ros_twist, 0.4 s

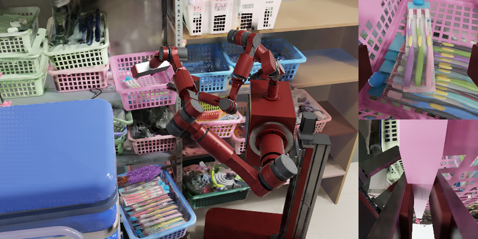R 460 -57 1123, 91 -42 0, -1 0 -100, 11. L 590 -85 1160, 45 -59 -67, -79 -61 0, 71. Camera 191 1491 2012, 12 -82 -56, -99 -14 0

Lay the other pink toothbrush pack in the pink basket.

right_twist: {linear: {x: 0.000, y: 0.000, z: 0.000}, angular: {x: 0.00, y: 0.00, z: 0.00}}
right_gripper: {position: 0.000}
left_twist: {linear: {x: -0.068, y: 0.251, z: 0.036}, angular: {x: 0.00, y: 0.00, z: 0.07}}
left_gripper: {position: 0.070}
